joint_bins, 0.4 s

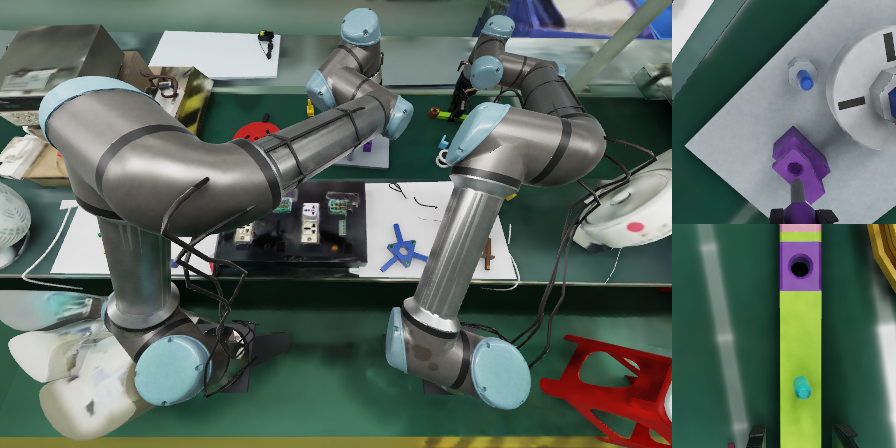R joints 72 -32 49 -107 -90 -99, 838 -439 11, 0 0 -100, -99 16 0, 41. L joints 50 -54 74 -125 -93 10, 675 -107 142, 17 -21 -96, 77 64 0, 21. Camera 76 1 753, 38 0 -93, 1 -100 0

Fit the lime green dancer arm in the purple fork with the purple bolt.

128 128 128 129 128 128 0 129 126 129 130 126 128 0
